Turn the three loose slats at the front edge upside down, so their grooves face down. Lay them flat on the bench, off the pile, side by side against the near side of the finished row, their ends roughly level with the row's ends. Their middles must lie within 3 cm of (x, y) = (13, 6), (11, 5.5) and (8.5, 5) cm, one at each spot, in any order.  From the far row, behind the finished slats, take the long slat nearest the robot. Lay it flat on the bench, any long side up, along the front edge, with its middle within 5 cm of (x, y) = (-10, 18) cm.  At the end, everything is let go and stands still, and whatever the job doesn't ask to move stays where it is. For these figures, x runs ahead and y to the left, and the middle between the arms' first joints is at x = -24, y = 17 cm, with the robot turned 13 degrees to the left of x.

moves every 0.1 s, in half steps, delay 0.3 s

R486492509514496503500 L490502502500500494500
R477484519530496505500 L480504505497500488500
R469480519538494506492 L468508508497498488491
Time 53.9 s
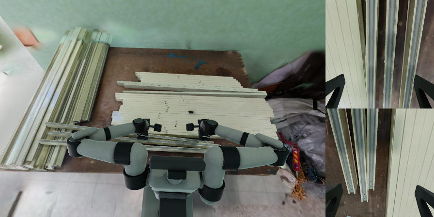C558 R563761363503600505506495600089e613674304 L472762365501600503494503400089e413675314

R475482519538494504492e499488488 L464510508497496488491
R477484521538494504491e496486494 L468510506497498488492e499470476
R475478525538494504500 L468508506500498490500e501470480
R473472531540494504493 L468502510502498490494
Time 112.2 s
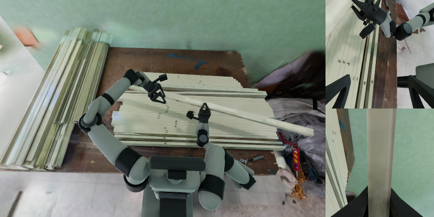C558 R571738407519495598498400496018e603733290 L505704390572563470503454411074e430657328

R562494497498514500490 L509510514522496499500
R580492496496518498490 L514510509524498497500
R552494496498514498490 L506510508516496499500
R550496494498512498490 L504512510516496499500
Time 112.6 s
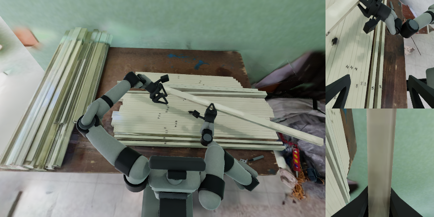C558 R581738406527498596498400499018e606731288 L507704391573564476502463407074e428658327

R562494491498514498490 L511512512522496499500
R576490490496518496490 L514512509524496497500
R573492485496518496490 L512514509524496497500
R573492481496518496490e509492480 L509516512522496499500
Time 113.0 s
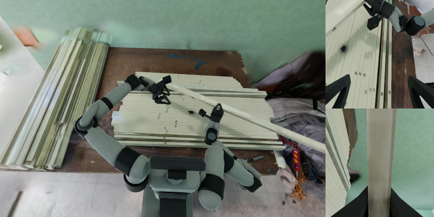C558 R595738405537501593497400502018e608729286 L512704391575564485501476403074e426658326

R575492476496518496490 L510516510524496499500
R545498484498510496490 L504512510518496499500
R543496480498510496490 L504514510516496499500
R559494475498514496490 L507514514520496499500
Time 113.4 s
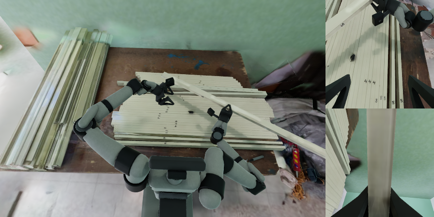C558 R610737402548503588496400506018e610727284 L517704392578562494500491400074e425659325

R573488471498518494490 L514514509524498499500
R547496480498512496490 L506514508516496499500
R547502478496512496490 L505514512516496499500
R563498473496514496490 L509512516522496499500
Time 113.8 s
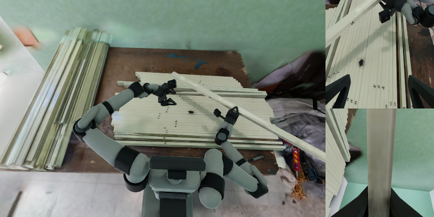C558 R620737398556504583495400508018e611726280 L520704392580561501500503400074e424660324

R575490468498516494490 L517514511524498497500
R549498480498512496490 L510512508516498497500
R547504478496512496490 L511514512516498499500
R561496473496514496490 L519512515520500499500
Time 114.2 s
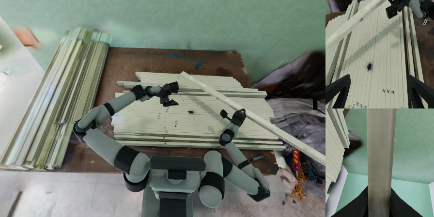C558 R631736393563504578494401511018e612725276 L523705394581558509500515401074e424662324

R577488468498518492490 L527514513522502497500
R572496467496518494490 L531516513522502495500
R570498465494516496490 L529516517524502495500
R574490464496516494490 L531516519524504495500
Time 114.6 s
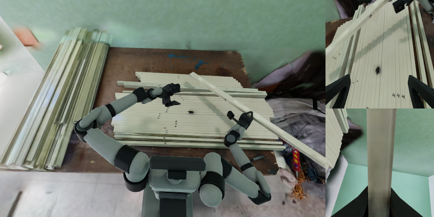C558 R640736389568505573493401513018e612725273 L526706395582556514500524403074e424663325

R547492478496510496490 L519512513516502497500
R545496476496512498490 L519514517514500497505
R555488469496514496490 L525514523520500497505
R572480461496516494490 L533516524524502495500
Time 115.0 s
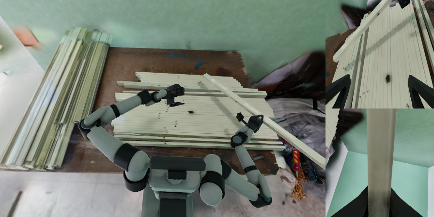C558 R655735381577505563492402518018e611725270 L533707397585550519498539408074e426668330

R547488474496510496490 L521512515516502495500
R543492472496510496490 L519514517516502495500
R550486466496512496490 L525514523520502497500
R568476455496516494490 L533516524522504495500
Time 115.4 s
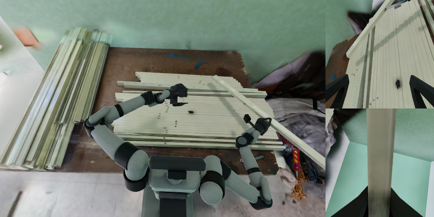C558 R665734375582506556493403521018e611724267 L538709400586545522497549413079e429672334

R568478453494516494490e487512485 L537512520524504493500
R564482453492516494490e487516487 L533514522524504493500
R564478451494516496490 L533514522524504495500
R548476464498512496490 L523512515514502497500
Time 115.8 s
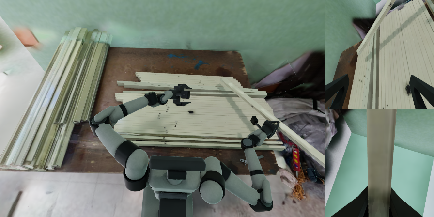C558 R675732369586508550493404526018e610724265 L544711404588540525495560420079e432676337

R545476468498510494490 L525506515516502495506
R548482466494510494490 L527506521522504493506
R568476449494518494490e492510498 L533512522524504493500
R546478462498514494490e490516502 L523510513514502495500
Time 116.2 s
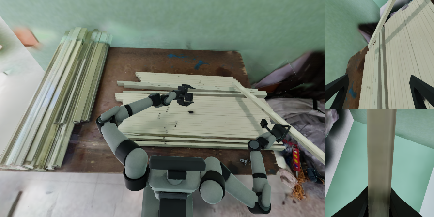C558 R685731361590509542495405531018e608726263 L549713407590535526494569427080e437682341

R541476472498510496490 L523504513514502495500
R552476463496512496490 L525504519520502495500
R568466453494516494490 L531510521522504493500
R543468468498510494490 L524510509514504495500
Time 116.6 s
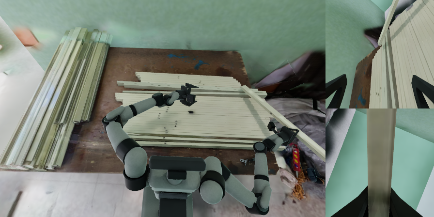C558 R694730354593510535497406535018e607727262 L555715410592530526494576436084e442686344

R541472474496508494490e496508510 L525508513516502495500
R549474470494510494490e499508514 L529506519522504493500
R562474451496516496490 L533510520522504493500
R540476464500512496490 L524510509514504495500
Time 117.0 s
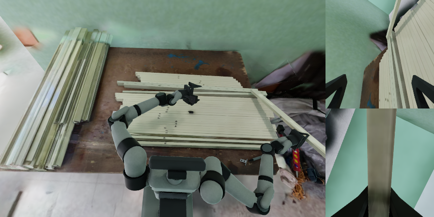C558 R704727346596510527498408539018e608726263 L560716413593525527494583445084e447690347

R531474479498508494490 L520504505512504495506
R529472487498506494490 L516502509514502495506
R533472480498508494490 L515506511514500495500
R525474483498506494490 L514508505510502496500
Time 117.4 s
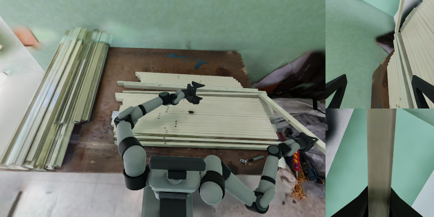C558 R712726339597510520501409542018e608727264 L565717416595519526495589454085e454694349

R521474487498504494490 L510504504508502496500
R518472491500504494490e501502512 L508504504508502498500
R516474493500504496490e501504512 L506504504508500498500
R514480491 L506502504506500498500
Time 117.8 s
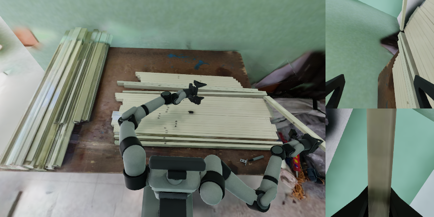C558 R717725336598510516502410544018e609726266 L568718417595516526496592460089e458696350

R514484489500504496490 L504502502506500498500
R515484485500506496490 L504502504506500498500
R514480491 L504504504506502498500
R508478498 L504504502
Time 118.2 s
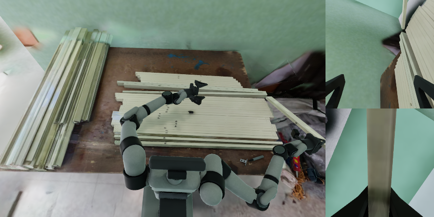C558 R719724335598510515502411545018e609726267 L569718418596514526496593463089e460697350

R506478502
R504478502
R504478500 L498504500
R504480502 L498504500
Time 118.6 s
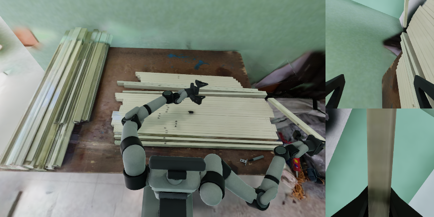C558 R721724333599510513503411546018e609726268 L570718419596514525496593465089e461697351

R504480500
R504480500
R504480500
R504480500
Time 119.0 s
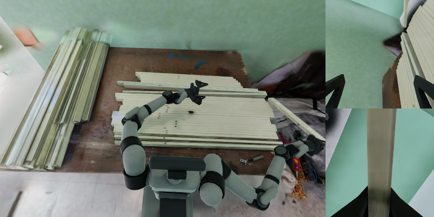C558 R721724333599510513503411546018e609726268 L570718419596513525496594465089e461697351

R504480500
R502482502
R500486504
R500494502
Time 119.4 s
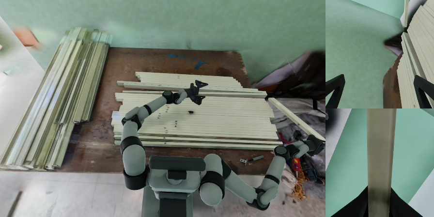C558 R721723333599510513503411546018e609726268 L570718419596513525497594466089e461697351

hold
hold
R508526498504500506490
R516556495509498512490
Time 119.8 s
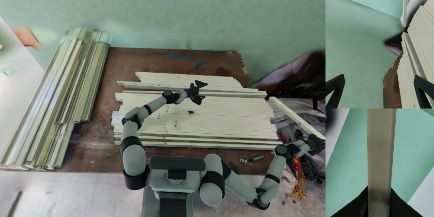C558 R721722333599509513502411545018e609726268 L570718419596513525497594466089e461697351

R518568491511500518490
R524572493509500518490
R530568497509500518490
R532558500511498516490
R524558505510496510490
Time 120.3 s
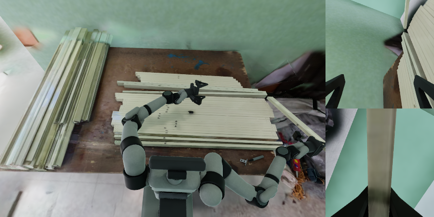C558 R724731333598515514508409541018e609727271 L570718419596513525497594466089e461697351

R520560505510496504490
R516566503508496504490
R514558503508498504490
R510536506506498502490
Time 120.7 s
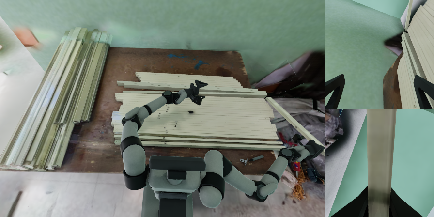C558 R729741333596522517514408537018e610726276 L570718419596513525497594466089e461697351

R499524516
R491522520504500502490
R489520517
R494516510
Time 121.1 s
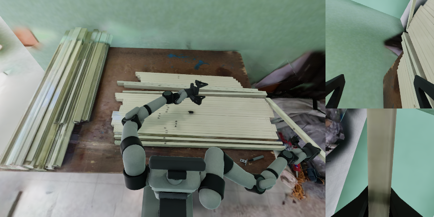C558 R732752333596521520514407533018e611726284 L570718419596513525497594466089e461697351

R498514508
R504512508498500502490
R508514504496500502490
R508510500
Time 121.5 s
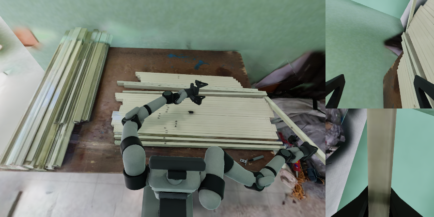C558 R731754337596521520514406532018e611725288 L570718419596513525497594466089e461697351

R502508502496500500490
R498504510496498498490
R495506514496498498490
R494508510496500498490
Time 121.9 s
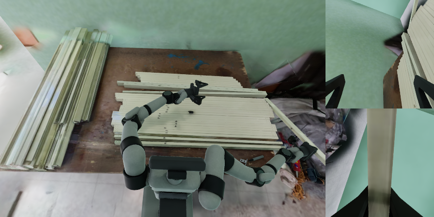C558 R733757336595523519516407534018e611723292 L570718419596513525497594466089e461697351

R494512506
R496508506
R496508502
R496506504
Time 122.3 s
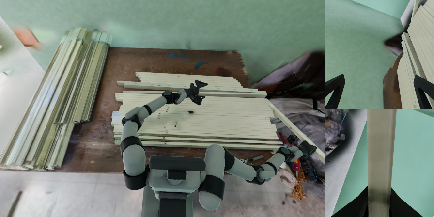C558 R732757338596522519514408536018e611722294 L570718419596513525497594466089e461697351

R496506502
R496506502
R496506502
R496506502
R498506502
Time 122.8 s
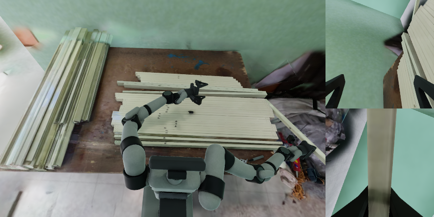C558 R732757339596522519514408536018e611722295 L570718419596513525497594466089e461697351

R498506502
R498504502
hold
R498504502
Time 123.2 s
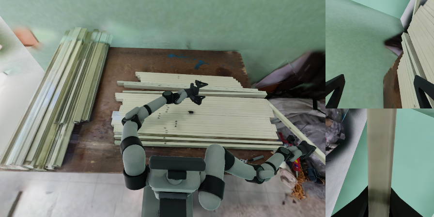C558 R732758339596522519514408537018e611722294 L570718419596513525497594466089e461697351

R497498516
R495494530498500502490
R494494536
R494500534502500502490
R495506520
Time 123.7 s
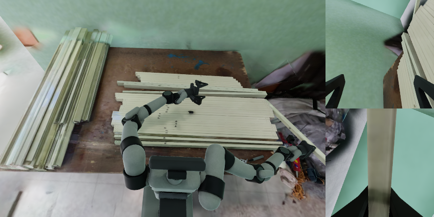C558 R732758339596522519514408537018e611722295 L570718419596513525497594466089e461697351

R498504502508502502490
R500502492510500500490
R499506488510500500490
R500508492508500502490
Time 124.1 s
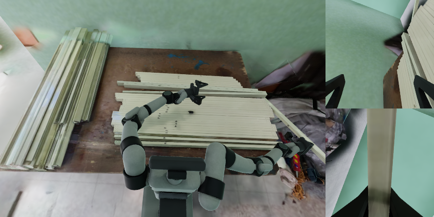C558 R731758344596523518515408537018e611719302 L570718419596513525497594466089e461697351

R500502498510500502490
R502502494512500501490
R502502494512500499490
R502500496510500500490
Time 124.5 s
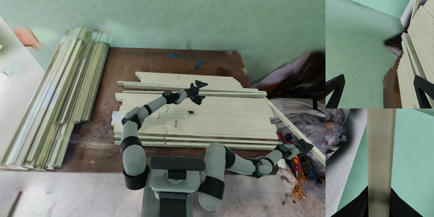C558 R731759342595523519515407533018e610720301 L570718419596513525497594466089e461697351

R500492508510500500490
R503484514508500498490
R503482514506500498490
R502486510506500498490
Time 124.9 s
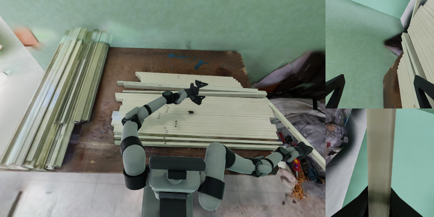C558 R731762339595523520516406530018e610720302 L570718419596513525497594466089e461697351

R502486510506500498490
R502486510506500498490
R502486510506500498490
R502486510506500498490
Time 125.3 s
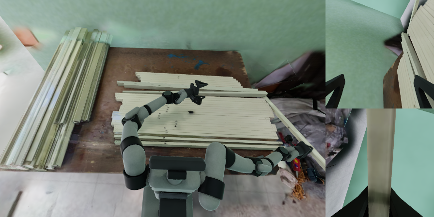C558 R731762340595523520516406530018e610720302 L570718419596513525497594466089e461697351

R496492510508502500490
R492496510510502500490
R491498512510502500490
R490496510510502500490
R492500508510502500490e493518486
R494504506510502500490
R494502506510502500490
R498490510508500500490e498506496
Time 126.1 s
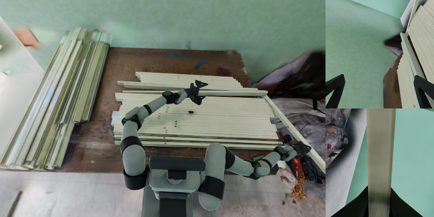C558 R729763340596522519516405527018e609723300 L570718419596513525497594466089e461697351

R501484514506498500490
R501488514
R501488512
R500488510
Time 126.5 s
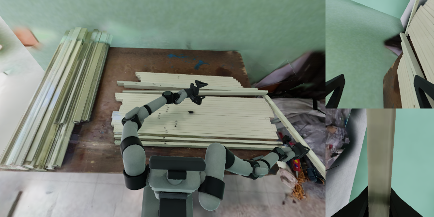C558 R728765339596522518517404524018e608724300 L570718419596513525497594466089e461697351

R500488510
R500488510
R500488510
R502488510e500492510
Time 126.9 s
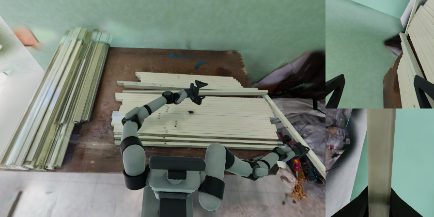C558 R728765339596522518518405524018e608725299 L570718419596513525497594466089e461697351

R502488510e500492510
R502488510
R502486510506500498490
R502486510
